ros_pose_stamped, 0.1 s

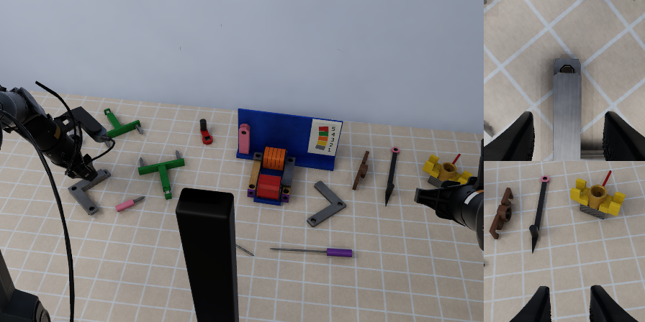R 286 -313 207, 72 -6 -69, -9 -100 0, 26. L 383 365 50, 26 -21 -94, -62 -78 0, 40. Camera -191 -49 766, 67 10 -74, 15 -99 0
right_pose: {position: {x: 0.2858, y: -0.3126, z: 0.2067}, orientation: {x: 0.919, y: -0.040, z: 0.392, w: 0.016}}
right_gripper: {position: 0.0257}
left_pose: {position: {x: 0.3832, y: 0.3654, z: 0.0502}, orientation: {x: 0.930, y: -0.324, z: 0.161, w: 0.058}}
left_gripper: {position: 0.0398}

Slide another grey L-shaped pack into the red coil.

right_pose: {position: {x: 0.2858, y: -0.3126, z: 0.2068}, orientation: {x: 0.919, y: -0.040, z: 0.392, w: 0.016}}
right_gripper: {position: 0.0249}
left_pose: {position: {x: 0.3892, y: 0.3612, z: 0.0320}, orientation: {x: 0.930, y: -0.325, z: 0.163, w: 0.054}}
